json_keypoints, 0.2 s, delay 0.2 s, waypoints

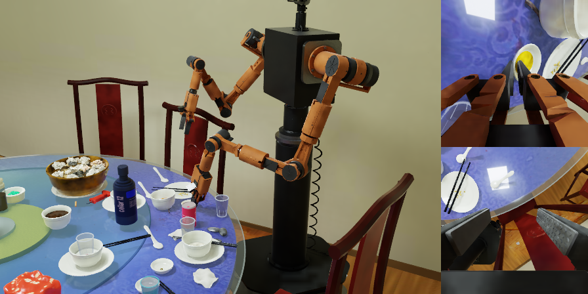R 377 -395 203, 26 2 -96, 3 -100 -1, 72. L 453 16 30, 10 -41 -90, 20 -88 43, 6. Camera 932 1685 909, -31 -88 -34, -94 34 0
{"right": {"points": [345.6, -397.5, 318.7, 376.0, -349.2, 203.5, 378.4, -441.4, 202.4]}, "left": {"points": [440.9, 65.9, 138.4, 455.3, 4.7, 35.3, 450.1, 27.7, 24.2]}}

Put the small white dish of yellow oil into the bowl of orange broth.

{"right": {"points": [345.5, -397.0, 318.6, 375.8, -348.7, 203.4, 378.2, -440.8, 202.3]}, "left": {"points": [440.8, 65.8, 198.4, 454.8, 7.4, 94.0, 450.7, 25.0, 85.5]}}
